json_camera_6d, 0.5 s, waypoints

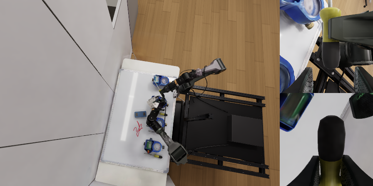R 179 -8 1085, -74 47 48, -44 20 -87, 19. L 171 49 1056, 45 -61 66, 55 -39 -74, 38. Camera 1288, 0 -24 -97
{"right": {"position": [0.179, -0.008, 1.085], "rotation": [0.508, 0.859, -0.060, -0.441, 0.200, -0.875], "gripper": 0.019}, "left": {"position": [0.171, 0.049, 1.056], "rotation": [-0.703, -0.692, -0.164, 0.554, -0.389, -0.736], "gripper": 0.038}}

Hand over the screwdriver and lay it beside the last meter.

{"right": {"position": [0.179, -0.008, 1.085], "rotation": [0.507, 0.860, -0.061, -0.442, 0.199, -0.875], "gripper": 0.000}, "left": {"position": [0.190, 0.022, 1.084], "rotation": [-0.720, -0.672, -0.174, 0.549, -0.397, -0.736], "gripper": 0.038}}
